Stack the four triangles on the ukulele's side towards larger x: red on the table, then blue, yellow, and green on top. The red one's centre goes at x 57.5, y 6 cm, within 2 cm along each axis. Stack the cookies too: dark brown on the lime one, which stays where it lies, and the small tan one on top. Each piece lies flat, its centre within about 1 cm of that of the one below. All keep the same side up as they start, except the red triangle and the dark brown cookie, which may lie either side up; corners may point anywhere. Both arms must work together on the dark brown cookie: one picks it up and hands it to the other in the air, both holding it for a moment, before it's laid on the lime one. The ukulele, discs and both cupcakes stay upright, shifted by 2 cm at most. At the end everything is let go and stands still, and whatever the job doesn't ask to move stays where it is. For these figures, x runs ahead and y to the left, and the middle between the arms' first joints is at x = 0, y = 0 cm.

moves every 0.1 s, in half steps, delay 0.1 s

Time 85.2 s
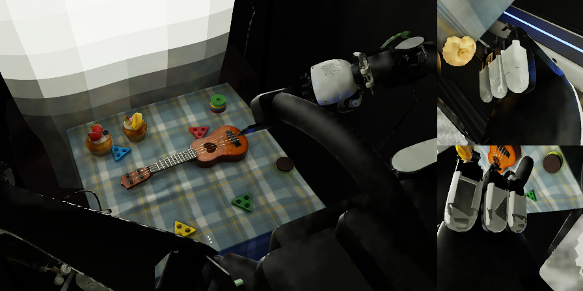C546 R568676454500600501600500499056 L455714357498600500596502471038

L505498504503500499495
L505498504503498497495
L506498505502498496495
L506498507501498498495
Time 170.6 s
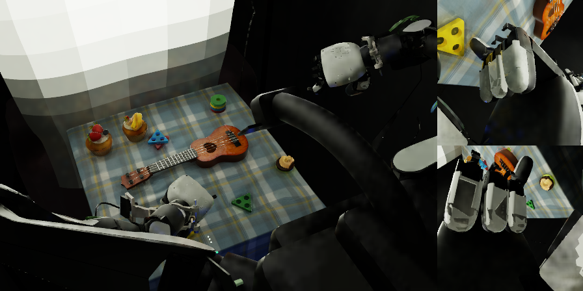C546 R575674469500600501600501499058 L485706387500600499543501590038

L497500501500500500507
hold
L494496493489500506514
L489492484480498511505
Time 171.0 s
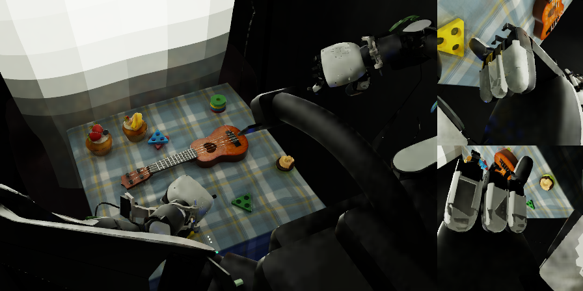C546 R575674469500600501600501499058 L485707387499600497542503591037

L495484487481498509500
L500482491484500506500
L501484492485500504500
L499486493487498505500
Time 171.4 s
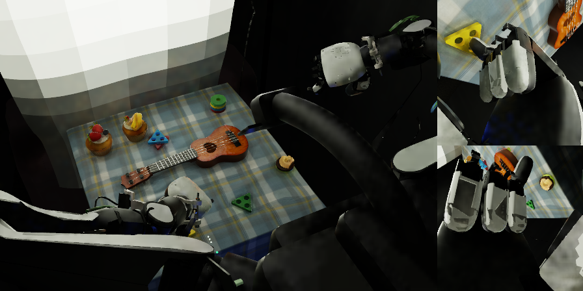C546 R575674469500600501600501499058 L482705383491598482540520590038

L498486495487498505500
L498488495487498505500
L500490500492498503500
L498490499492498503500
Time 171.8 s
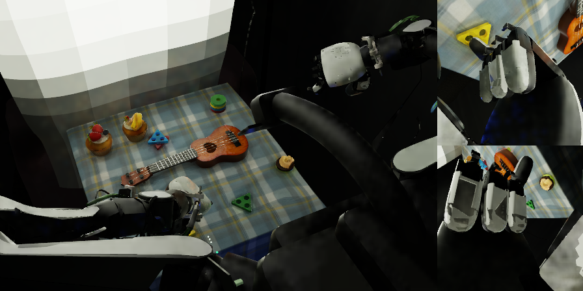C546 R575674469500600501600501499058 L481704380487595472538531587038

L498492495489498506500
L498492495488498508500
L500494500494498504500
L502496505
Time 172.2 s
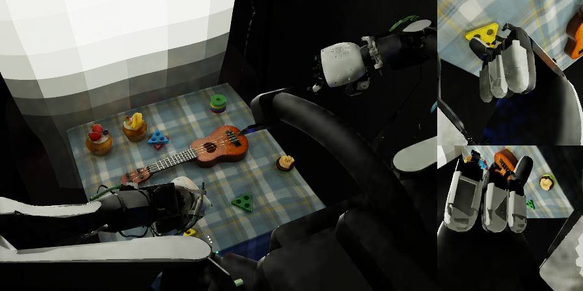C546 R575674469500600501600501499058 L481702378484592464535540585038

L498498504
hold
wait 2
L501506507
L501514512
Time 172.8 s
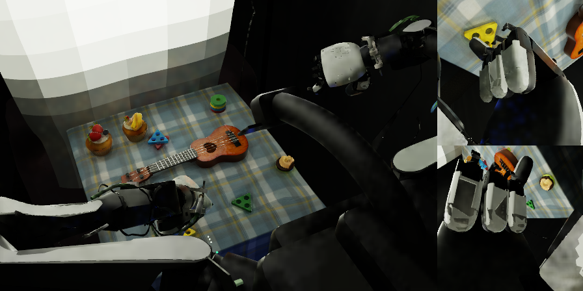C546 R575674469500600501600501499058 L481702379484592464535540585038

L503518508
L502520501
L501520498
L501520498
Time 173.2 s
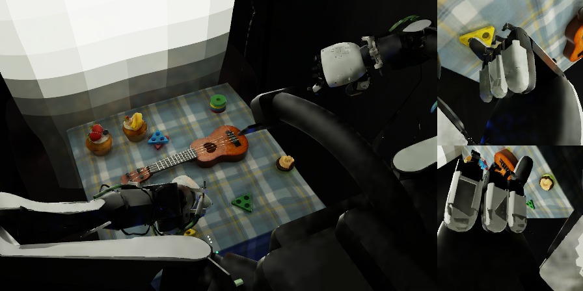C546 R575674469500600501600501499058 L481705380484592464535539585038

L501516498
L503514497
L503512488498498499500
L506512481498494499500
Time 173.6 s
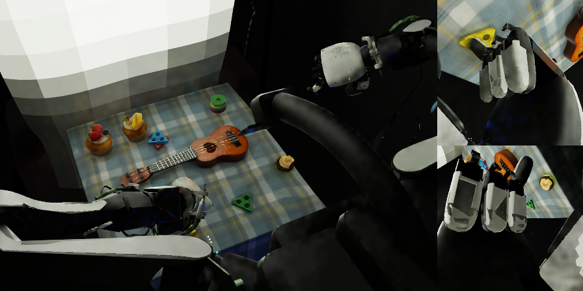C546 R575674469500600501600501499058 L481706381483593466535537586038

L509510471496492498500
L513510460495488498500
L514510449492486499500
L516510444490486498500
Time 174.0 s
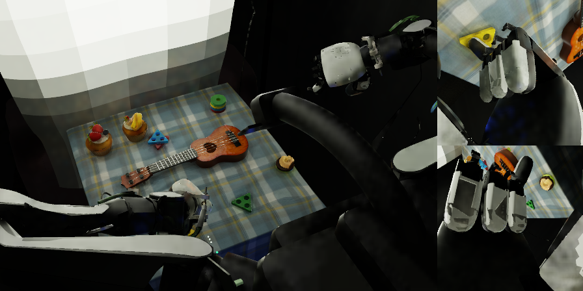C546 R575674469500600501600501499058 L482706379485594469530535589038

L521510444491486496500
L522510442491486496500
L522510440491486496500
L524508441491486496500
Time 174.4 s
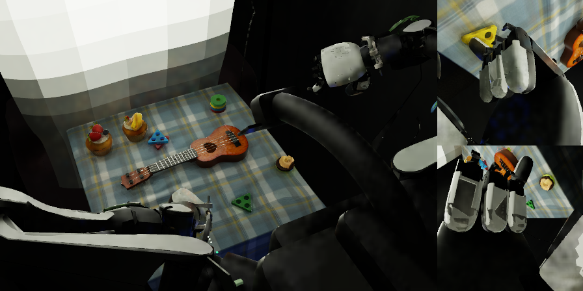C546 R575674469500600501600501499058 L483706373488594468521534592038

L520500456491492496500
L516492474491498496500
L510484487493500497500
L505476498
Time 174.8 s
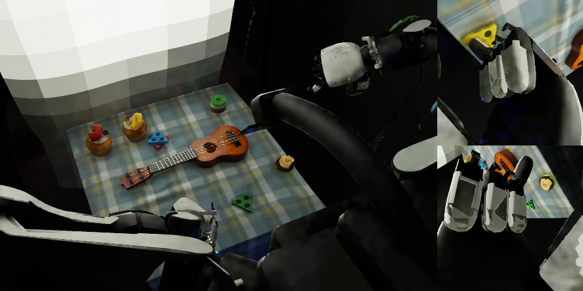C546 R575674469500600501600501499058 L486706366491592463517538591038

L504484511513502495519
L503496519527506492519
L499508508527508494515
L497514497521506496510
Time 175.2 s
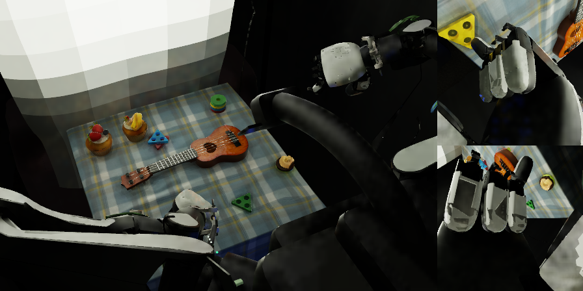C546 R575674469500600501600501499058 L488703371494597476521524595047

L496512498521506496507
L496512498519504496505
L495514498514502498505
L493514501516502498500
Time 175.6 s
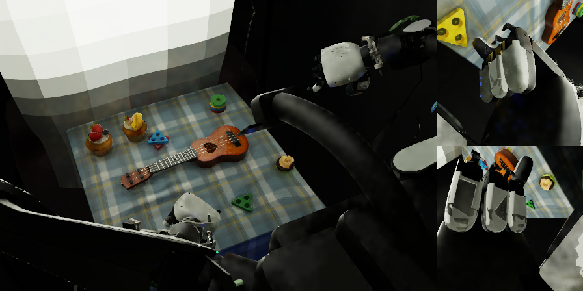C546 R575674469500600501600501499058 L488704372498600493526507596051

L499512506519504496500
L499514506519504496500
L497512501510502498500
L497510497
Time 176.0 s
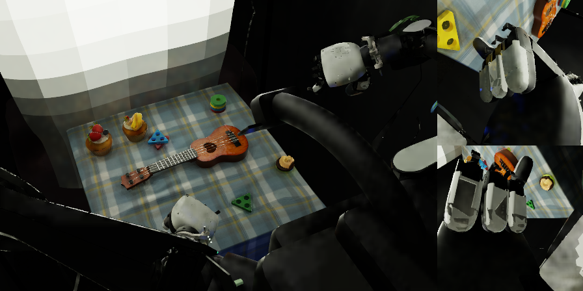C546 R575674469500600501600501499058 L489705374501600507529493595052

L499504497
hold
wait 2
L495506498498486499500
L491512496498472499500
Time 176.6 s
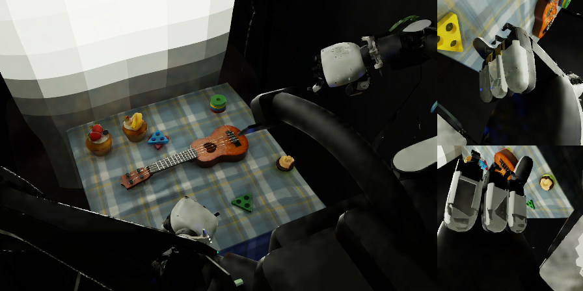C546 R575674469500600501600501499058 L488706374501600507528493596052

L500518496499480497500
L512518499
L509518500
L501518498
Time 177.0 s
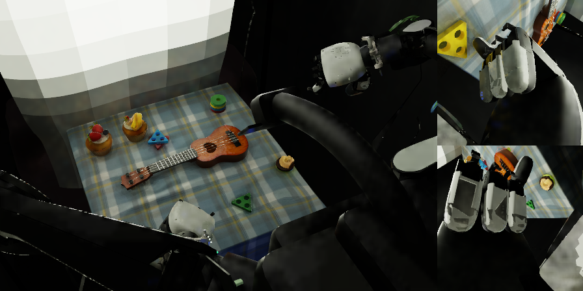C546 R575674469500600501600501499058 L487708373501600507518493598052

L500518500
L501512498
L503510499
L501512498
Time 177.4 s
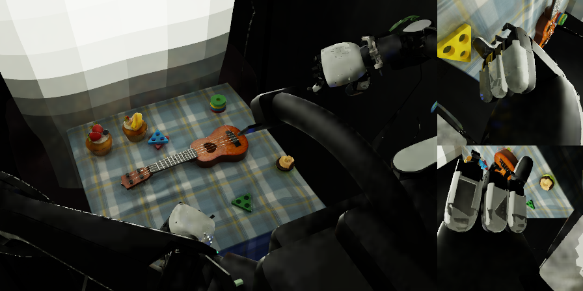C546 R575674469500600501600501499058 L487710374501600507518493598052

L501510498
L500510496
L500508496
L500508496
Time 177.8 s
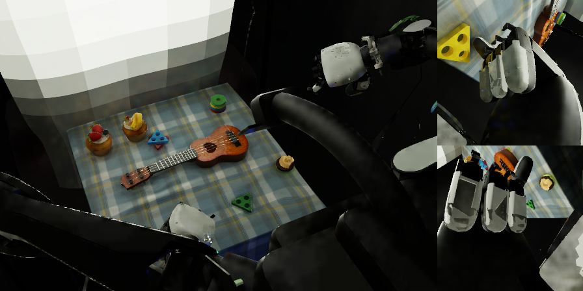C546 R575674469500600501600501499058 L487711374501600509518491598052

L498508495
L500508496
L500508496
L498508495
L500508496
L500508496
L500508496
L500508496
L500508496
L499508493
L499506488
L499508487497500501495
L500510485496500500495
L500508485496500500495
L500508485494500499495
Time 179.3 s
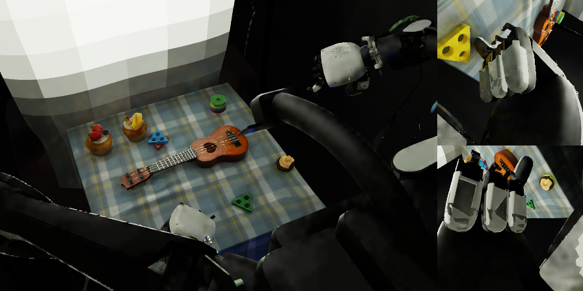C546 R575674469500600501600501499058 L487711374500599510518490598052

L500508485494498499495
L499508487494498499495
L499508487494498499495
L499508487494500499495
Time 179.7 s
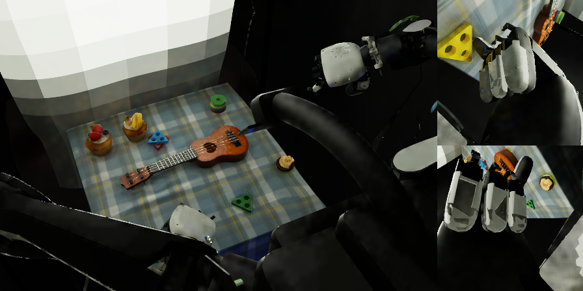C546 R575674469500600501600501499058 L487711374500599510518490598047

L499508487494500499495
L499508487494498499495
L499508487494498499495
L499506487494500499495
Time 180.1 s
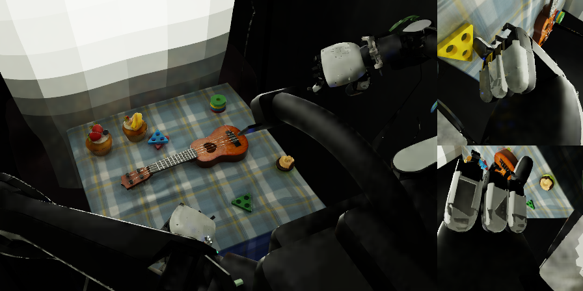C546 R575674469500600501600501499058 L487711374500599510518490598044

L499508487494500499495
L499508487494500499507
L499508487
L499508487
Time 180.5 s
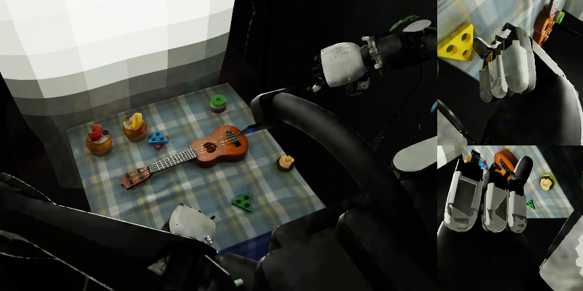C546 R575674469500600501600501499058 L487711374501599510518490598044

L499508487493500501500
L500504491496500500500
L501500494
L501496494
L501490494
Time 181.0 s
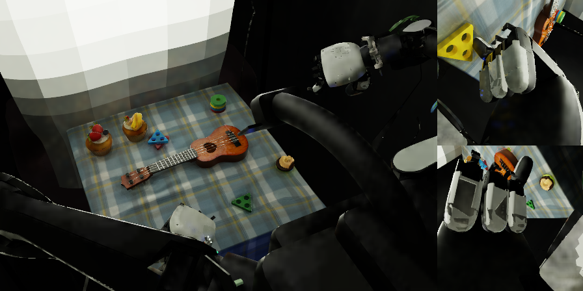C546 R575674469500600501600501499058 L487711374500600510519490598044

L498476495
L499464497
L500468504
L500476511508500501500
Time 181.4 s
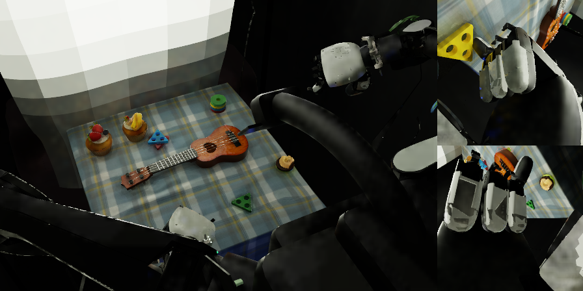C546 R575674469500600501600501499058 L487709371501600503518497598044

L499484513508500501500
L501486512507500499500
L500486509507500499500
L500486511508500501500
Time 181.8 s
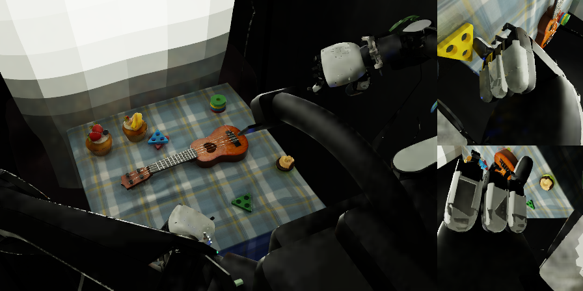C546 R575674469500600501600501499058 L487709371501600504518496598044

L500488511506500501500
L500488509506498501500
L500488509506500501500
L502488510506500501500
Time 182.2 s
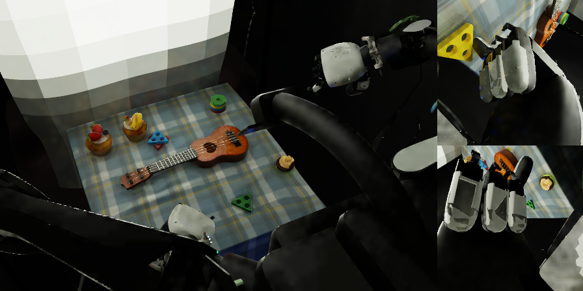C546 R575674469500600501600501499058 L487708371501600505518495598044

L500488509506500501500
L502488510506500501500
L500488509506500501500
L495448537509508509500
L489410563510518517500
L480392598518520519500
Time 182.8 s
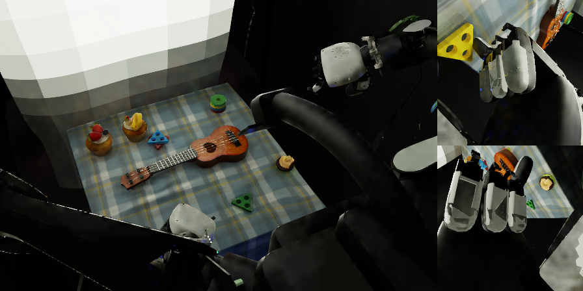C546 R575674469500600501600501499058 L487706372498600502522499598044

L470396616524516515500
L467430608521512512500
L466454601517508510500
L470472592510506507500
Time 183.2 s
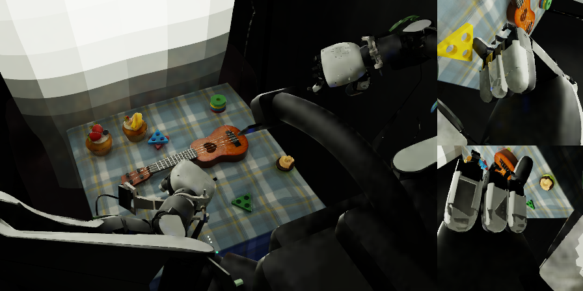C546 R575674469500600501600501499058 L484692390491599510533494594044

L483478567509506504500
L485480568509508504500
L483486573505510504500
L481486588504510502500
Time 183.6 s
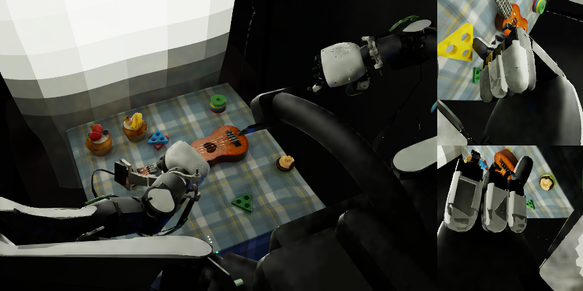C546 R575674469500600501600501499058 L481691401490599510538495592044

L481482568507504503500
L483484569506506501500
L483486573503510499500
L479486587504510500500
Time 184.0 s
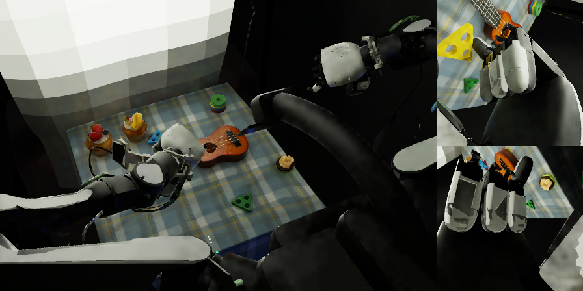C546 R575674469500600501600501499058 L478691413491599509544496590044

L479486567505504502500
L482488566504506500500
L485488572503510497500
L478488584503510497500
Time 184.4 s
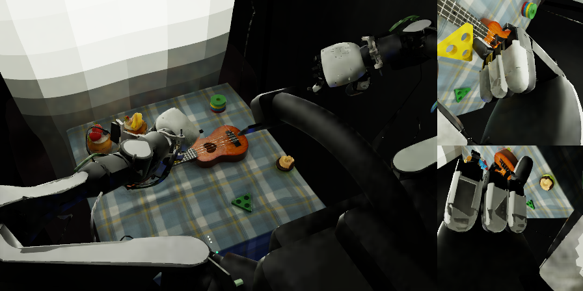C546 R575674469500600501600501499058 L475690425495599508549495587044

L478488565504506500500
L480492565504506500500
L481496572503508497500
L479496581504508495500
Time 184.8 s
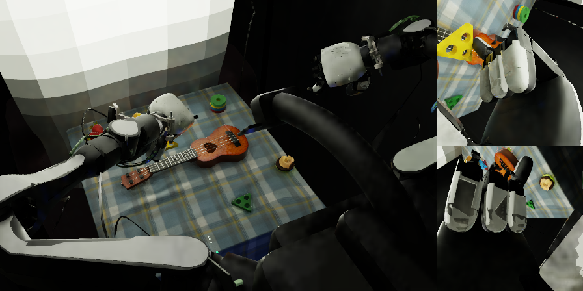C546 R575674469500600501600501499058 L473690436499600508554494584044

L478494565505504498500
L482506551504504502500
L488514543
L493518536502504501500
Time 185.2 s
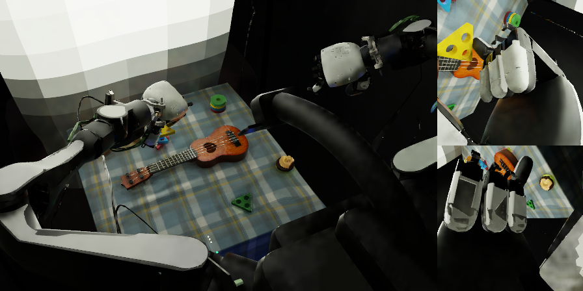C546 R575674469500600501600501499058 L470690447503600509557491582044

L491516531
L489514526
L490510522
L492508518501502503500
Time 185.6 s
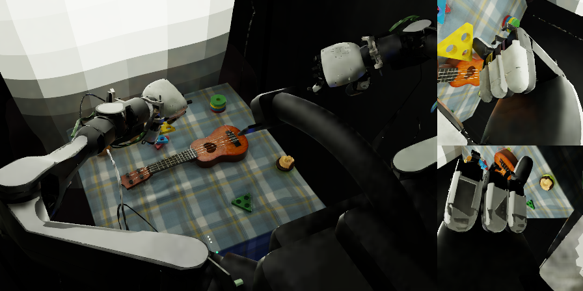C546 R575674469500600501600501499058 L469693451505599509558490581044

L493508516
L488508517
L488508517
L492504512
